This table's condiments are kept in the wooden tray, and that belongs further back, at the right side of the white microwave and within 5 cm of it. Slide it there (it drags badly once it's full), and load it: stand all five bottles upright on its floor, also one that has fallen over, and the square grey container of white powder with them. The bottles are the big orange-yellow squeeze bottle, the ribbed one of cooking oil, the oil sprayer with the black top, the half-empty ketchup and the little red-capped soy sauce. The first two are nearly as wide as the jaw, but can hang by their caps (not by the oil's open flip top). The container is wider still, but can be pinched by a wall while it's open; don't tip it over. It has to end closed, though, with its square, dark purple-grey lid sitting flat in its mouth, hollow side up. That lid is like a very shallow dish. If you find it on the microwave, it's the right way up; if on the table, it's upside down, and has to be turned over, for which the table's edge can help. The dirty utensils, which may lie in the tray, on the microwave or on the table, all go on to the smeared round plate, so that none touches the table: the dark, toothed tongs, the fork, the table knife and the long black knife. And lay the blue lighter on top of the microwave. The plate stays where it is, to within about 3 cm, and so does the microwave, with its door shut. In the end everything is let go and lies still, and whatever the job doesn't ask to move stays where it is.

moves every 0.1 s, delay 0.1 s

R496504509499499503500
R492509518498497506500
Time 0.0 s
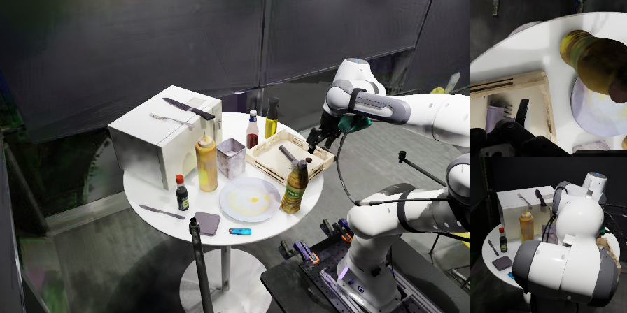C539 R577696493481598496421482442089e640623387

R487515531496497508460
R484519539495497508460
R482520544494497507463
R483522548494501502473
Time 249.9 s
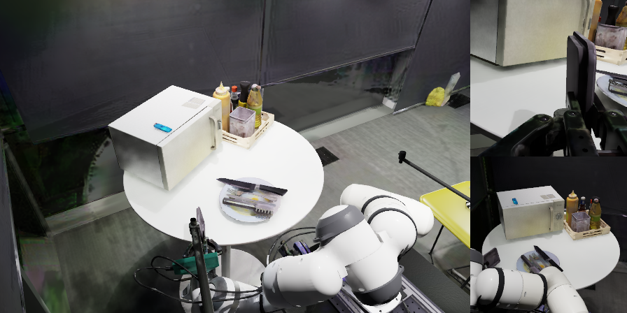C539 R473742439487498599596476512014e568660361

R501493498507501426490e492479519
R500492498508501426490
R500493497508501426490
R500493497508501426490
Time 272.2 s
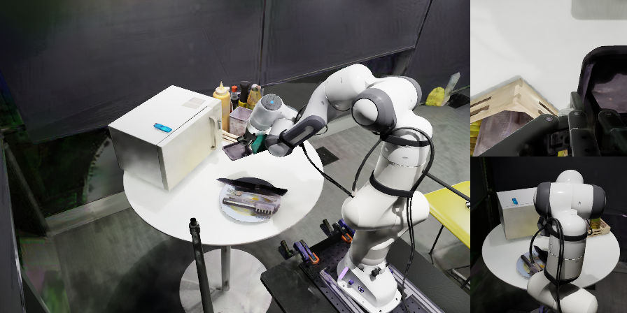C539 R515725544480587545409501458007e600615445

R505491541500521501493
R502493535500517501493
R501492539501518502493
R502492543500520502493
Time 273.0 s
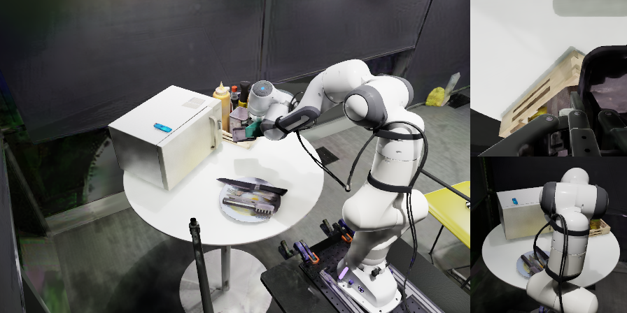C539 R524721564498587549400501494007e598619454

R494493544500518501493
R493493548500519501493
R493493547500518501493
R490494550500518501493
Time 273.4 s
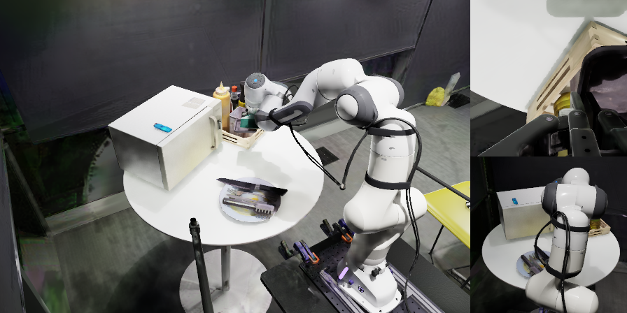C539 R526718576507587549401501513007e595622460

R488495552500518501493
R486495553500519502493
R484498540500514502493
R481502536499512502493
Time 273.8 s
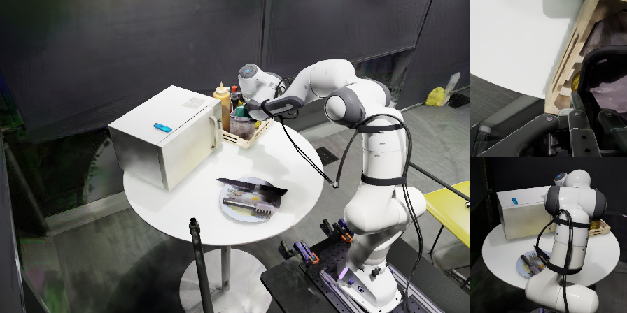C539 R528715589516586548405501530007e590629468

R481505532499510502493
R481504531499510501493
R482504528500509501493
R482504524500507501493
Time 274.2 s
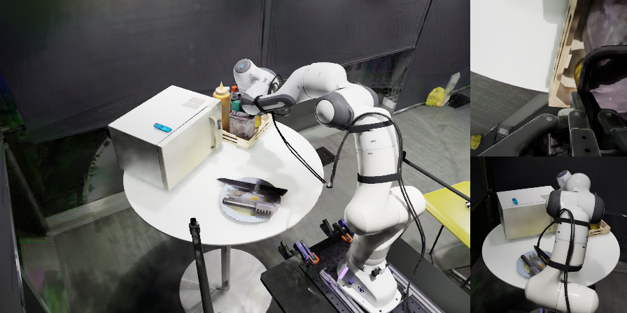C539 R527716598521586546408501540007e586637475

R483504519500506502493
R484503516499505502493
R485502514499504502493
R485501512499504501493
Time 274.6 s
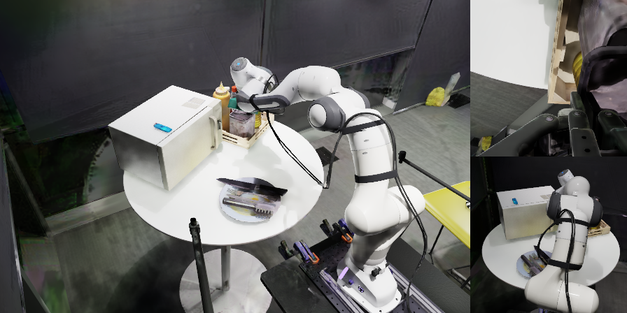C539 R526717603523586545411501545007e583643479

R485502512500504501493
R484502511500503501493
R484502507
R485502504
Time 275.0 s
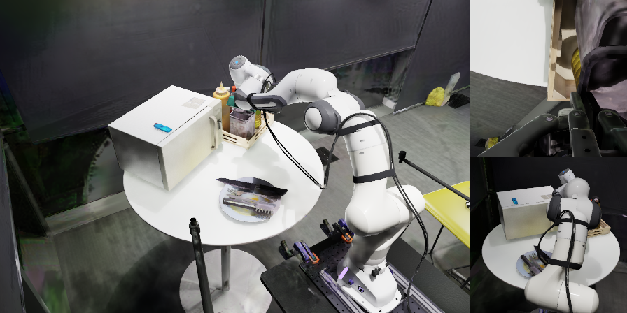C539 R526717606525586544412501548007e581647481

R487501502
R488500500
R488500499
R489500499
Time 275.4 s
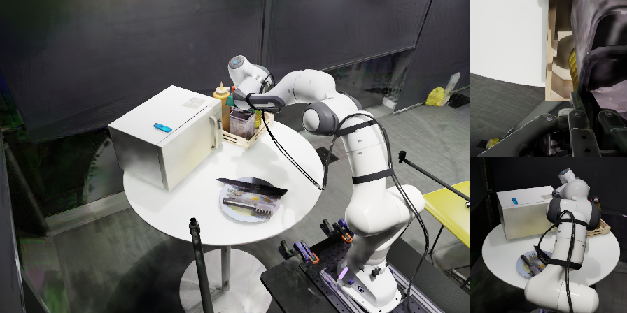C539 R525717607524586544413500549007e579649482

R492500500
R497500501
R501500502
R503500502
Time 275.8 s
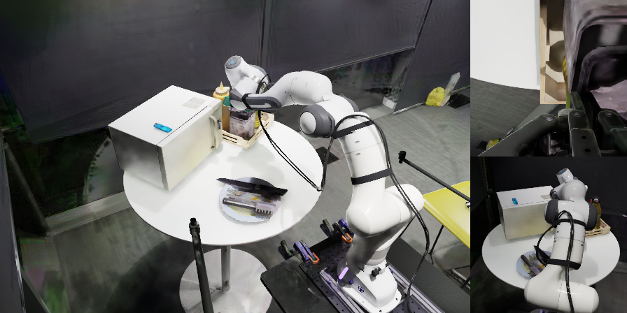C539 R521717607524586544413500549007e577651482

R503500501
hold
hold
hold
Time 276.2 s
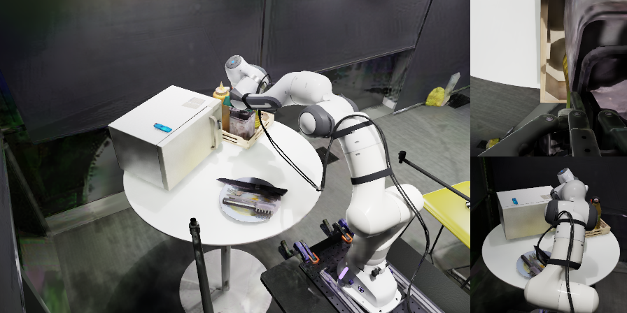C539 R522717607524586544413500548007e577651482

R500502494497503501493
R499504488496505501493
R499506489493505500493
R497508491492503499493
R495509496494502500493
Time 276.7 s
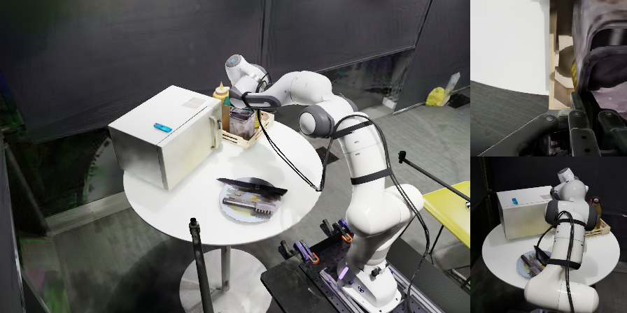C539 R523718604526588539414503552007e577652482

R494510500497501500493
R495511502
R495510501
R495506502
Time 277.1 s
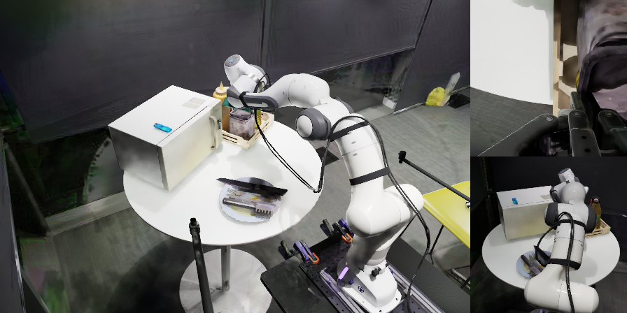C539 R523721604527590535415505552007e575656484

R495503504
R494501506
R494501507
R495503506504500501493
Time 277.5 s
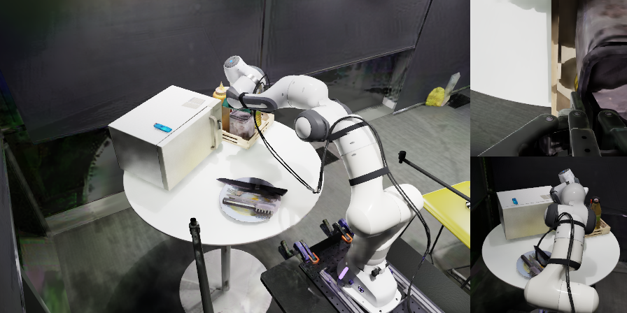C539 R523722605527590534415506552007e575657485

R496506504507500502493
R498508503510500503493
R499510501512500503493
R503510497509501502493
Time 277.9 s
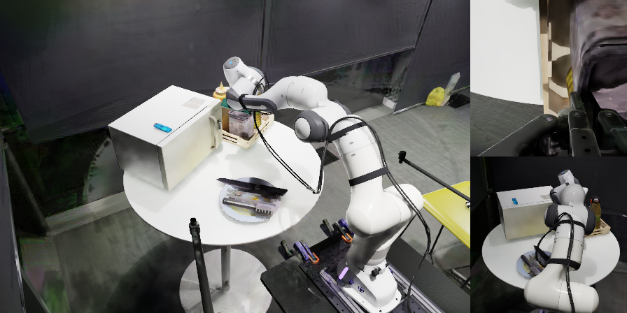C539 R520723607525589539415501552007e575658485

R506508493506501501493
R506505491503500501493
R505504492
R505504493
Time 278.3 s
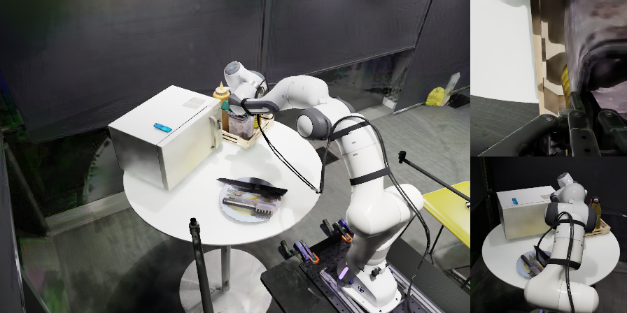C539 R520725607524587543415498552007e576655484

R505504493
R505504493
R505504493
R505504493
